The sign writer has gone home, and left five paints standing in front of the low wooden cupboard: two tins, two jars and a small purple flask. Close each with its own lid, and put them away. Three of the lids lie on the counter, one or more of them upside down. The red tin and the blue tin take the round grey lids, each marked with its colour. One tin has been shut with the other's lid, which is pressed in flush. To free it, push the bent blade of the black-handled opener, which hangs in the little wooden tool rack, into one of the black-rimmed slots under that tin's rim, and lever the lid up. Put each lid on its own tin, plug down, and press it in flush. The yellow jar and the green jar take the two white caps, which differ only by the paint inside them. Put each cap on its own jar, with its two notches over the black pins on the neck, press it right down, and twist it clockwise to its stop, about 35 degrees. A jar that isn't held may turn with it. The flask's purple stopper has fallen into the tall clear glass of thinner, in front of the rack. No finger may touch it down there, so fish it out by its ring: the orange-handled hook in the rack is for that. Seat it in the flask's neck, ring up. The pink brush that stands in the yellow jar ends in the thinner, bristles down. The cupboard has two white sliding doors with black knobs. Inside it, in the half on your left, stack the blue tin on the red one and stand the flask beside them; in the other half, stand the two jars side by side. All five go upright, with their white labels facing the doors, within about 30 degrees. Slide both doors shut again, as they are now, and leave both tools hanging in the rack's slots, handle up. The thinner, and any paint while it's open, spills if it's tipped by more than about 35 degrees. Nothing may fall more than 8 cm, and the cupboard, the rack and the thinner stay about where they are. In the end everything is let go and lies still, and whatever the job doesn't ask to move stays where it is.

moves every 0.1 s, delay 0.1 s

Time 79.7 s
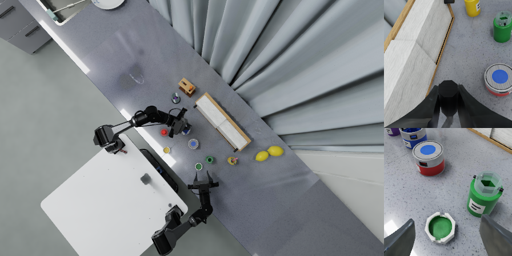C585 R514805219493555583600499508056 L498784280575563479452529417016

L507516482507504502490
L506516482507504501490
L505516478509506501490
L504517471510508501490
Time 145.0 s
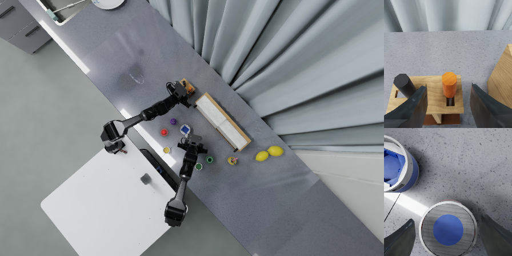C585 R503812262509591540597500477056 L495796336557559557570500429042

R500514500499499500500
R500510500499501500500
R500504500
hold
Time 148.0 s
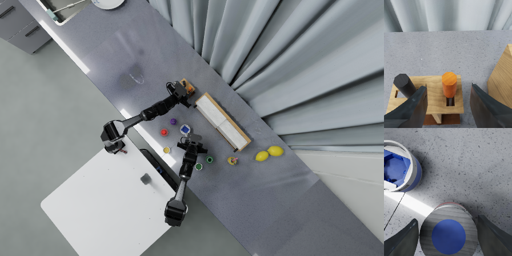C585 R502808262509592538597500477050 L495796336557559557570500429042

R500498500
hold
hold
hold
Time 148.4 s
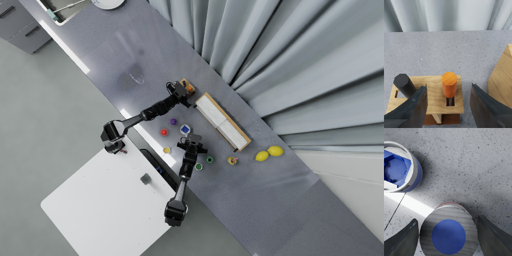C585 R502808262509592539597500477050 L495796336557559557570500429042

hold
R488490510503497500490
R475480519506495499490
R472485520506495499490
R475497515504496500490
R483507510503498500490
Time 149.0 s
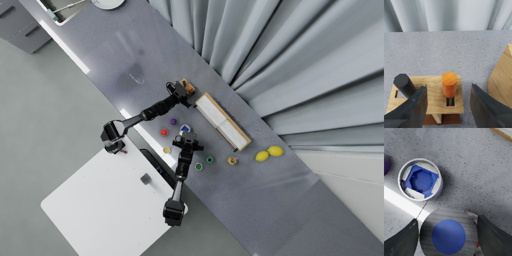C585 R495802267508589545598500482050 L495796336557559557570500429042

R490508509503499500490
R493509508
R493507507503499500490
R494507507
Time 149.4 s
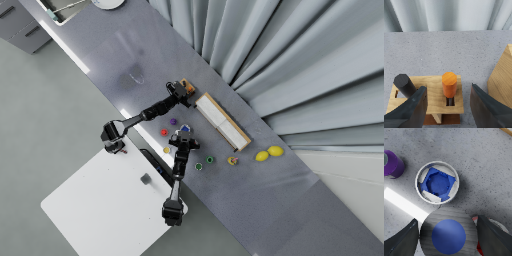C585 R491803269507588547599501484050 L495796336557559557570500429042

R494507507502499500490
R493505507503499500490
R495505505
R498505504
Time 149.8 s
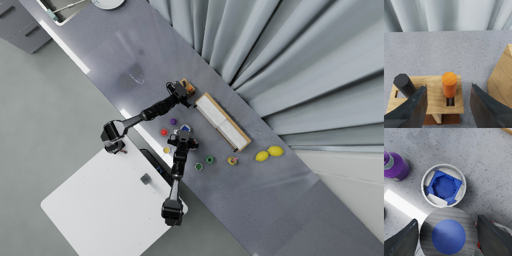C585 R489804270506587549599501485050 L495796336557559557570500429042

R500503503
R501502503
R501502503
R501502503
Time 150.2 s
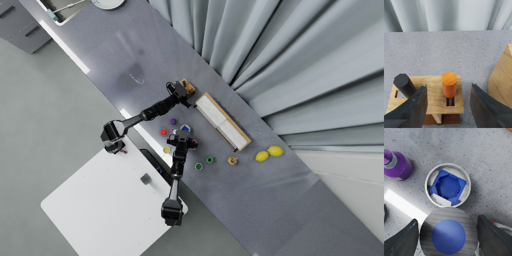C585 R488805270506587550599501486050 L495796336557559557570500429042

R501503502
R500503501
R500502500
hold
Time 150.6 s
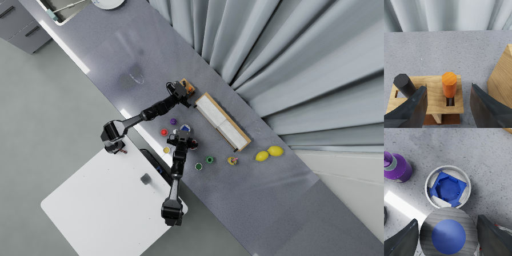C585 R488805271506586551599502485050 L495796336557559557570500429042

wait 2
R503502515
R504503526
R504503526499501500490
R503507521
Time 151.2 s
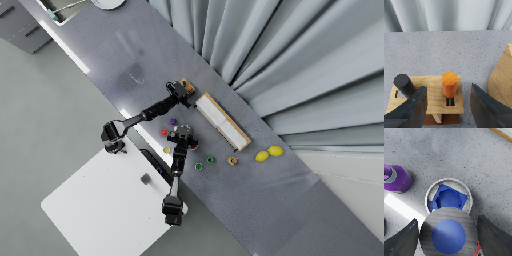C585 R489806276506586551599502485050 L495796336557559557570500429042

R503508517
R502508514
R501505509
R500504505
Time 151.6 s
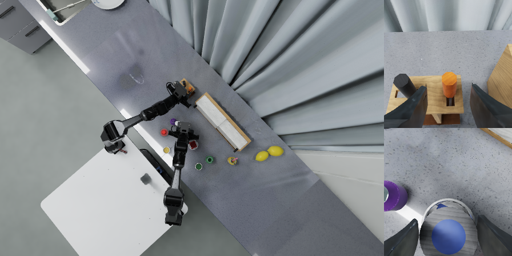C585 R490810283507586550599501484050 L495796336557559557570500429042

R500503502
R500503501501500500490
R500504501
R500505501
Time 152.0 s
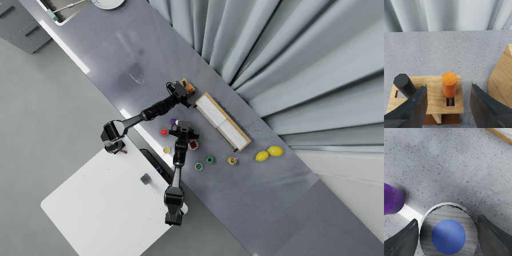C585 R490812283507587549599501484050 L495796336557559557570500429042

R500505501
R500503501
R499501500
hold
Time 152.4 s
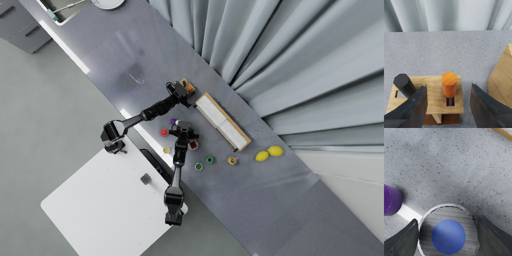C585 R490815284507586550599501484050 L495796336557559557570500429042

hold
hold
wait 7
R500499499501500500514
R500499499501500500512
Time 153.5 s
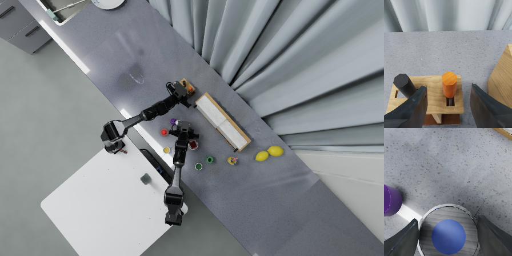C585 R490815284507586550599501484051 L495796336557559557570500429042

R500499500500500500510
R500497501
R500496501
R500497501
R500497501
R500497501
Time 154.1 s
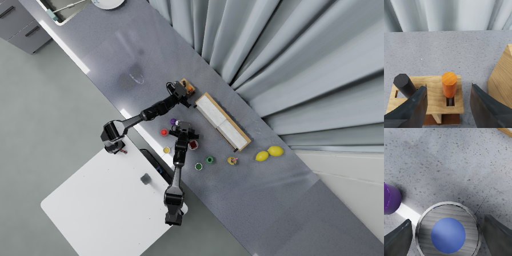C585 R490815283507586550599501484061 L495796336557559557570500429042

R500490499
R500483498
R500485498500499500476
R500489498501497498476
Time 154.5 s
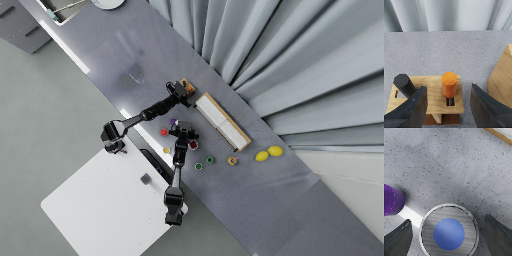C585 R490812284507586551599501484056 L495796336557559557570500429042

R500496498501497498464
R500499498500497498475
R500505499499498499488
R500508500499500500500
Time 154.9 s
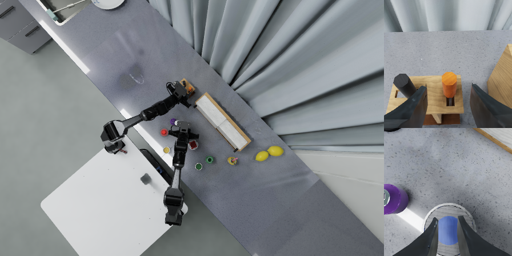C585 R490809283507585552599500486015 L495796336557559557570500429042

R500511500
R500514500500499499500
R501515501
R501514501
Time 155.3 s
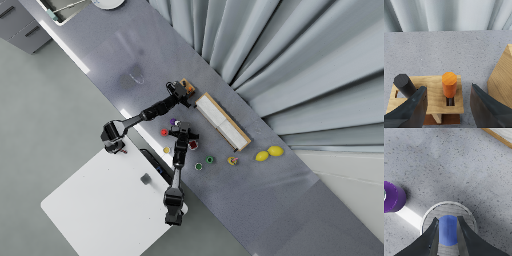C585 R490812283507586551599500486014 L495796336557559557570500429042

R501511501500500500500
R500510501
R500511501
R500513501
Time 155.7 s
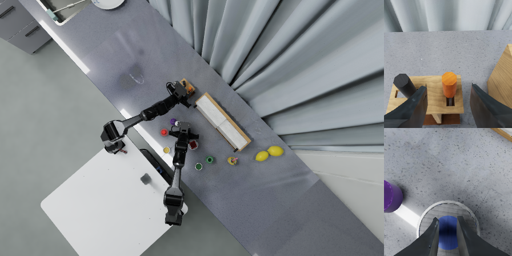C585 R490814283507586551599500486014 L495796336557559557570500429042

R500511501
R500510500
R500509499
R500508499
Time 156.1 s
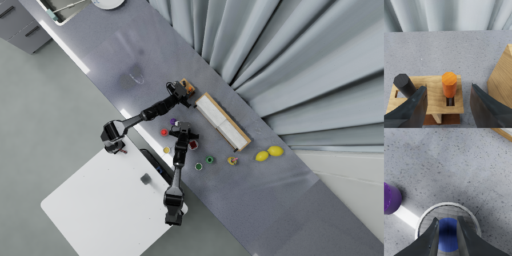C585 R490815283507585552599500486014 L495796336557559557570500429042

R500508500
R500507500
R500507500
R500507499
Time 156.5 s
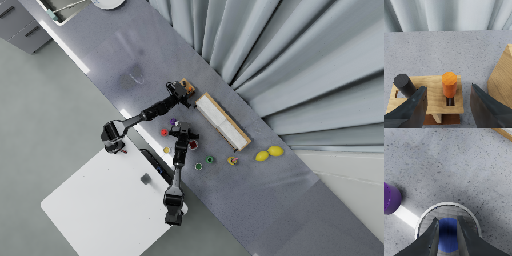C585 R490815284507585552599500486014 L495796336557559557570500429042

R500506499
R500506499
R500506498
R500505498
R500505498
R500505499
R500504499
R500504499
R500504499
R500504499
R500503499
R500503499
R500503499
R499503499
R499503499
R500503499
R500503499
R500503499
R494482496498500501500
R488461493498500502500
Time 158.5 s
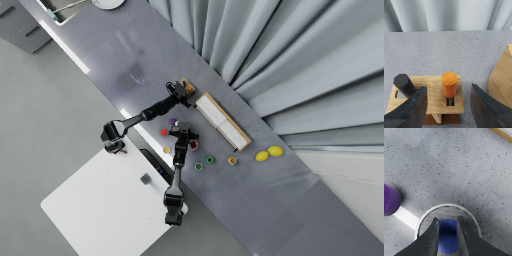C585 R490815284507585552599500487014 L495796336557559557570500429042

R475467491498497502516
R464473494502494501516
R461480496504493501508
R460482494504492501514
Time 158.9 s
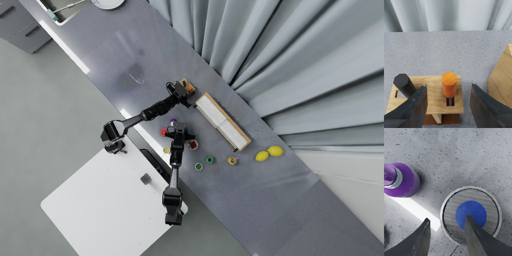C585 R482814280503589545600500491029 L495796336557559557570500429042

R461481492504492501513
R463480493505493501506
R474478497506495501500
R479479498506496501513
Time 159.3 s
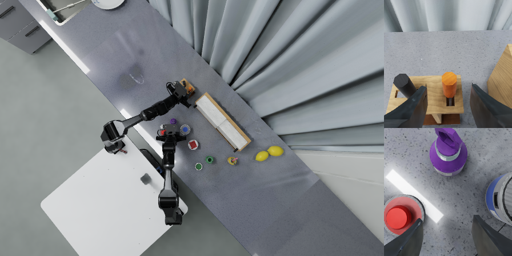C585 R469816276499591541600501501042 L495796336557559557570500429042

R482480498506496501513
R483481498506496501507
R485481499506497500500
R486481500506497500500
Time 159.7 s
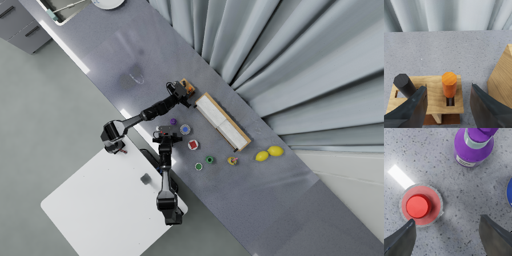C585 R464817274497592540600501505055 L495796336557559557570500429042

R488480501506497501500
R491480501506498501500
R492480502506498501500
R492480502506498501500
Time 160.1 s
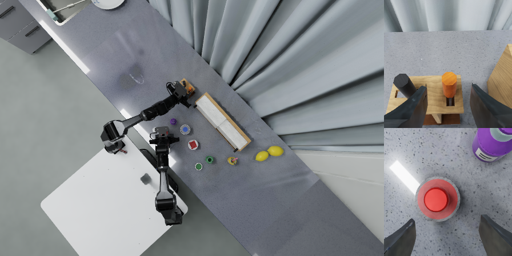C585 R460817272496592539600501509055 L495796336557559557570500429042

R492480502506498501500
R494480502506498501500
R496479504507499501500
R498479504507500501500
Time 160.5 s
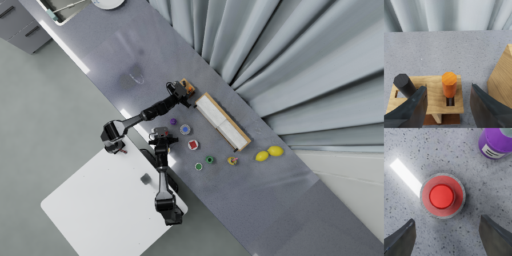C585 R458818271496592538599500511055 L495796336557559557570500429042

R498478505507500501500
R498478505507500501500
R498478505507500501500
R499481505506500501500
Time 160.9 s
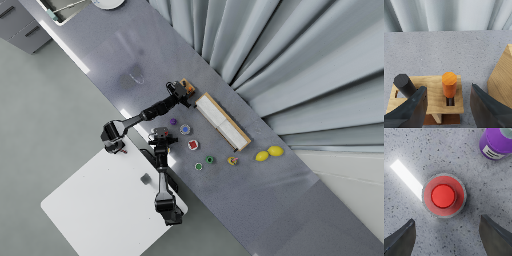C585 R458816272495592540599500511055 L495796336557559557570500429042

R499487504504500501500
R500493503
R500497502
hold
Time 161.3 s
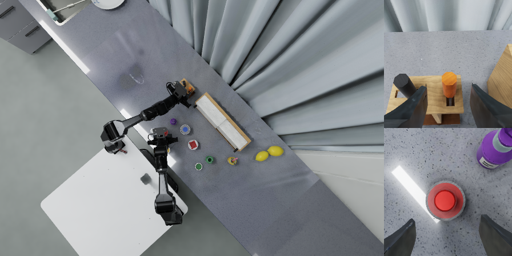C585 R458813273495590543599500511055 L495796336557559557570500429042

hold
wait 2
R498512509
R496524518
R496528520
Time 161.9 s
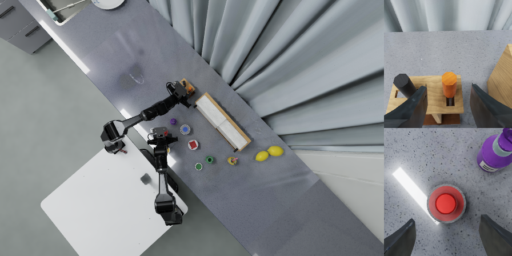C585 R458813274494589545599501511055 L495796336557559557570500429042

R497530516
R497528512
R499517507
R500508502
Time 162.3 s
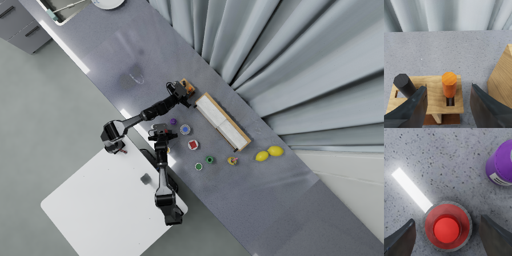C585 R457821279494590544599501511055 L495796336557559557570500429042

R500503499
R500503499
R500503499
R500503499
R500503499
R500503499
R500503499
R500503499
R500503499
R501503499
R501502499499500499460
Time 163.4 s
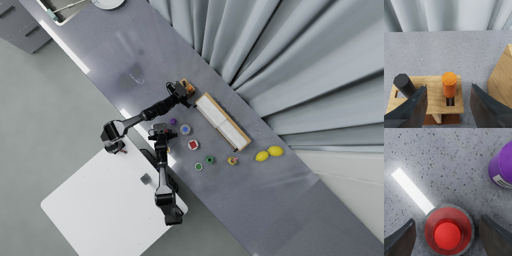C585 R457822280494590544599501511055 L495796336557559557570500429042

R500501499500500499460
R500501499500500500460
R501501500500500500474
R501501500500500499474
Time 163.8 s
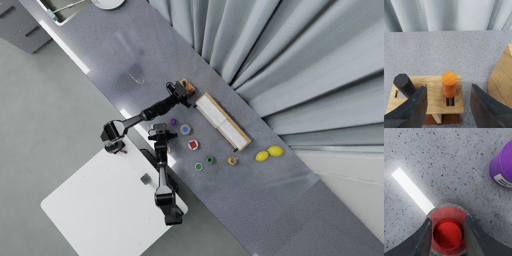C585 R456823279494590544599501511027 L495796336557559557570500429042

R501501499500500499474
R505486498500501500490 L499505489493500499500
R509472497500502500490 L497509478486499498500
R508469496 L496509477486499498500
R517469501508507502490 L495509470483499498505
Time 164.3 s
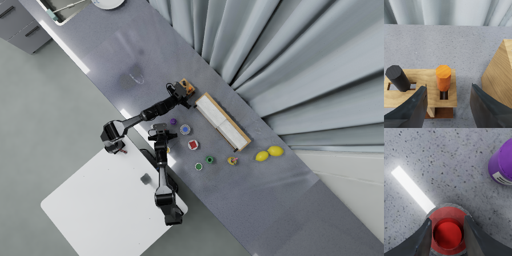C585 R457821279495590542599501511027 L495797333558563552571494429042

R527473505515512503490 L493509465481500498505
R534476506519515504490 L493510458478500498505
R536477506521515505490 L493511454476500498500
R534475503522514505490 L493510452476501498500
